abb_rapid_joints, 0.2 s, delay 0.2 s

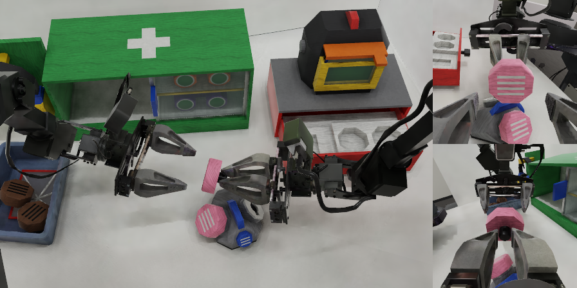R joints 23 28 51 -57 -71 22, 278 13 146, 21 96 -20, 95 -25 -21, 17. L joints -1 35 28 -75 89 144, 297 83 151, -27 -95 -14, -95 25 18, 69. Camera -104 59 826, 55 -4 -83, -7 -100 0
T_ROB_R: MoveAbsJ [22.7,27.7,50.5,-56.8,-70.7,21.7], vmax, fine, tool0;
T_ROB_R: g_MoveTo 17.1;
T_ROB_L: MoveAbsJ [-0.6,35.2,28.2,-74.6,89.0,144.2], vmax, fine, tool0;
T_ROB_L: g_MoveTo 68.8;

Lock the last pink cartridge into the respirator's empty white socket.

T_ROB_R: g_MoveTo 0.0;
T_ROB_L: MoveAbsJ [-4.5,35.8,28.7,-77.6,87.7,143.9], vmax, fine, tool0;
T_ROB_L: g_MoveTo 69.6;
